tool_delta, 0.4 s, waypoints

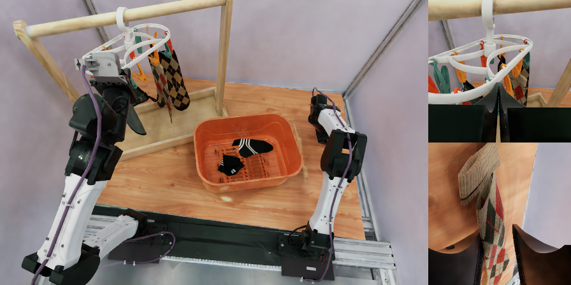R 541 912 517, 67 74 5, 74 -67 -9, 33. L -212 444 450, -1 -16 99, 100 1 1, 0. Camera 944, 2 87 49, 100 -2 0

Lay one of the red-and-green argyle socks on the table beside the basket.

R487502500493494499501 L498504497498499499501
